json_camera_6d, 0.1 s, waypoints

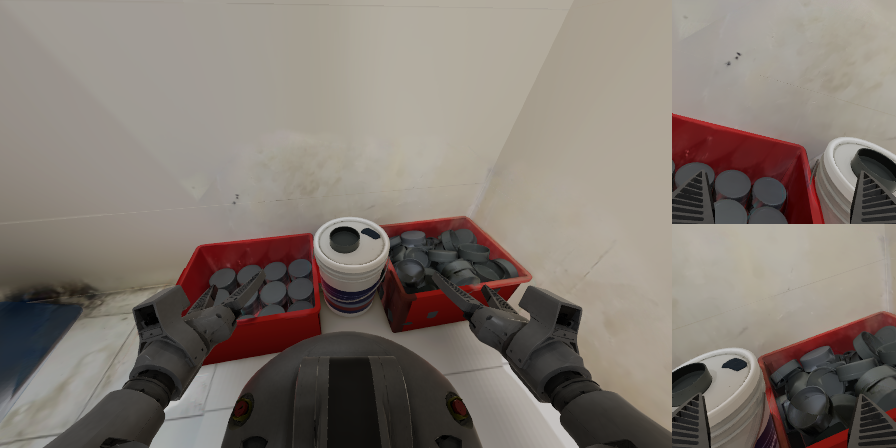R 302 143 500, 0 -29 96, 96 26 8, 119. L -237 140 501, 1 -30 95, 94 -31 -11, 119. Base. Camera 983, -1 -78 -62
{"right": {"position": [0.302, 0.143, 0.500], "rotation": [0.276, -0.920, -0.277, 0.961, 0.264, 0.080], "gripper": 0.119}, "left": {"position": [-0.237, 0.140, 0.501], "rotation": [-0.328, -0.903, -0.278, 0.945, -0.310, -0.107], "gripper": 0.119}, "base": [0.000, 0.000, 0.000]}

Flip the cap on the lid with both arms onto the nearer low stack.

{"right": {"position": [0.302, 0.143, 0.500], "rotation": [0.276, -0.920, -0.277, 0.961, 0.264, 0.080], "gripper": 0.119}, "left": {"position": [-0.237, 0.140, 0.501], "rotation": [-0.328, -0.903, -0.278, 0.945, -0.310, -0.107], "gripper": 0.119}, "base": [0.015, 0.004, 0.001]}
